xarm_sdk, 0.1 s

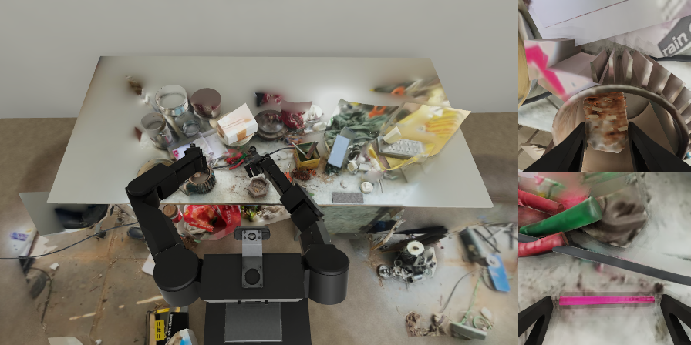R 608 -7 17, 48 31 -82, 53 -84 -1, 98. L 533 278 90, -1 12 -99, 21 -97 -12, 39. Camera -106 -18 1293, 47 0 -88, -2 -100 0
right.set_servo_cartesian([608.0, -7.2, 16.6, -179.6, -34.8, 32.1])
right.set_gripper_position(835)
left.set_servo_cartesian([532.7, 278.2, 90.1, -173.3, -0.9, 12.0])
left.set_gripper_position(330)

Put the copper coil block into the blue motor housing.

right.set_servo_cartesian([610.0, -5.6, 14.2, -179.7, -34.7, 32.2])
right.set_gripper_position(849)
left.set_servo_cartesian([524.1, 274.9, 68.0, -173.5, 0.3, 11.8])
left.set_gripper_position(0)
